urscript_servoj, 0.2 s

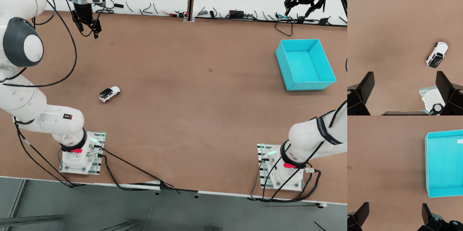R joints 3 2 2 -94 0 92 5, 553 -474 421, -5 1 -100, -1 -100 -1, 88. L joints -1 0 -3 -115 6 103 17, 496 511 295, -19 13 -97, -41 -91 -4, 88. Camera -281 26 1085, 41 3 -91, 7 -100 0
servoj([0.0465, 0.0272, 0.0392, -1.6359, 0.0054, 1.6099, 0.0855]) # right
rq_move(2) # right
servoj([-0.0175, -0.0054, -0.0467, -2.0069, 0.1094, 1.7985, 0.3001]) # left
rq_move(0) # left

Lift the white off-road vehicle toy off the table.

servoj([-0.0511, 0.0587, -0.0790, -2.1436, 0.2059, 1.8966, 0.3973]) # left
